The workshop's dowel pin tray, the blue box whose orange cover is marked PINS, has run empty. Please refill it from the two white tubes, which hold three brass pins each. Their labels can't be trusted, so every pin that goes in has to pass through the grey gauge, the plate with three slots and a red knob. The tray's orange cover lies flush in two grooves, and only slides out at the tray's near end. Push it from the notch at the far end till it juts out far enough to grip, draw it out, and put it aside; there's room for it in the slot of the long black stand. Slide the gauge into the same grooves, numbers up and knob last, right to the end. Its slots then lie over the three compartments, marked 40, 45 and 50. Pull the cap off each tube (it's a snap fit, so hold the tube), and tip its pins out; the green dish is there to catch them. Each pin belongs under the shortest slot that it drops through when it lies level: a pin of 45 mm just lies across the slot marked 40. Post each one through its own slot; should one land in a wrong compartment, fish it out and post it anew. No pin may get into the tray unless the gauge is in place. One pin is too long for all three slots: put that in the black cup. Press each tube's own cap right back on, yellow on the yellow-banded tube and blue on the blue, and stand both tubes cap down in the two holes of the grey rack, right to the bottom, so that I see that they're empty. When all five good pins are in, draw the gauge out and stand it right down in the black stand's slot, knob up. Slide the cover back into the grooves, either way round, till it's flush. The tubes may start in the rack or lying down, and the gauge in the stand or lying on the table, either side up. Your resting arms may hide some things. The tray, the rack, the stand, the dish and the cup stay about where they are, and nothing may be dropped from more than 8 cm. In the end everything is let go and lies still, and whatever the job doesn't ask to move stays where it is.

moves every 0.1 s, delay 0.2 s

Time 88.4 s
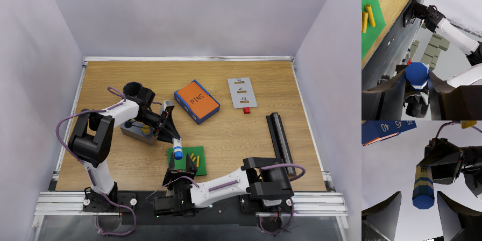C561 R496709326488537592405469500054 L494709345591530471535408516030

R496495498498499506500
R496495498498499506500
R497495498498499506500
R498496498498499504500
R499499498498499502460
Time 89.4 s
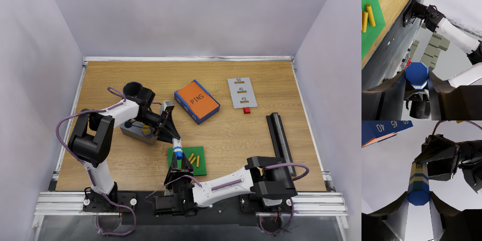C561 R495707326485537592407464499030 L494709345591530471535408516030

R497502495498498500490 L500503508505499500490
R495501491498497501490 L499506517510498501490
R494501488498497501490 L498506520511497501490
R494500486499496501490 L498507523512496501490
R494499485499496502490 L498506523511496501490
R495498489499497502490 L499505517508497501490
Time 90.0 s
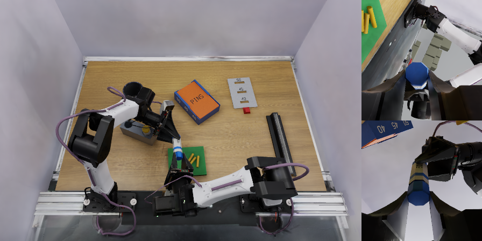C561 R495708325484538591406465498030 L493710346591531474535407512030

R499496494500500502490 L500506510505498502490
R502495496501502502490 L500507507503499502490
R506494494502504502490 L501504497497500502490
R509494492503505501490 L502500487491502501490
R507496493503504500490 L502500486490503501490
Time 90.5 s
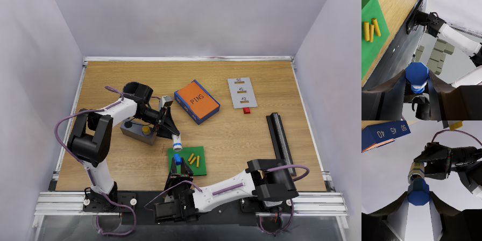C561 R494708321481540590407463497030 L493709349592531476533406508030

R504498494503503498490 L502500486490503501490
R502498497504502498490 L502500490492502500490
R500498499504502499490 L503500492495502499490
R500498500504501499490 L503500494496502499490
R500498500504501499490 L503500494496502498490
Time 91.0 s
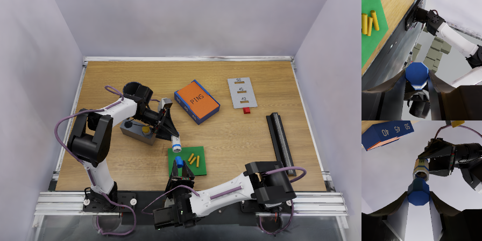C561 R496707319484541590407463500030 L493709347591531474536408514030

R499497500504500499490 L503500494496502498490
R499497500504500499490 L503500495496502498490
R498497500504500500490 L503501495497502499490
R499497501503500500490 L502501497497501499490
R499496501503500501490
